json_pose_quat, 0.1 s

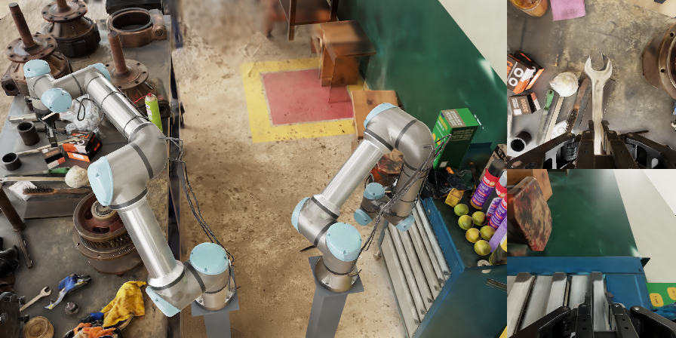R 437 -670 611, 55 -83 -1, 0 0 100, 22. L 497 727 991, -4 13 -99, -97 -24 1, 13. Camera -790 202 2138, 67 -10 -73, -15 -99 0
{"right": {"position": [0.437, -0.670, 0.611], "rotation": [0.675, 0.678, 0.206, 0.204], "gripper": 0.022}, "left": {"position": [0.497, 0.727, 0.991], "rotation": [0.038, -0.784, 0.617, 0.058], "gripper": 0.013}}

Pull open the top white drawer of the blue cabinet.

{"right": {"position": [0.437, -0.661, 0.611], "gripper": 0.000}, "left": {"rotation": [0.038, -0.783, 0.618, 0.058], "gripper": 0.000}}
